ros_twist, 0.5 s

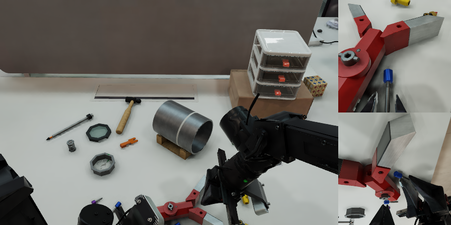R 291 -75 87, -1 50 -87, -100 3 3, 0. L 263 14 9, 47 -78 -42, -86 -52 0, 19. Camera -43 1 606, 77 0 -63, 0 -100 0

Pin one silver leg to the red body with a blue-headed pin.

right_twist: {linear: {x: 0.000, y: 0.000, z: 0.000}, angular: {x: 0.00, y: 0.00, z: 0.00}}
right_gripper: {position: 0.000}
left_twist: {linear: {x: 0.001, y: 0.002, z: 0.000}, angular: {x: -0.01, y: 0.00, z: 0.01}}
left_gripper: {position: 0.000}
